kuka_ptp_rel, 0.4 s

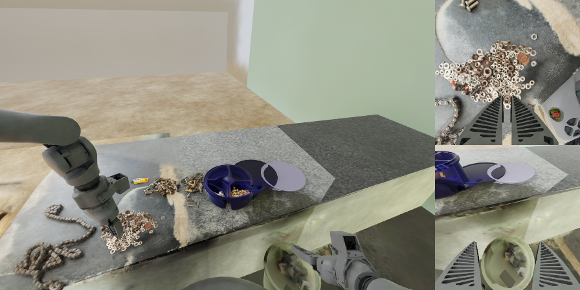R joints -99 -2 15 -151 6 -58 10, 352 -298 11, 71 1 -71, 1 -100 0, 119. L joints -78 68 154 -110 -106 59 11, 377 371 55, 0 0 -100, -45 -89 0, 16. Base. Camera 39 24 638, 84 0 -55, 0 -100 0

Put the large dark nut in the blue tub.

L: PTP_REL {A1 -0.48, A2 -0.45, A3 0.36, A4 0.00, A5 -0.21, A6 -0.42, A7 -0.29}
L: GRIP(13.4)
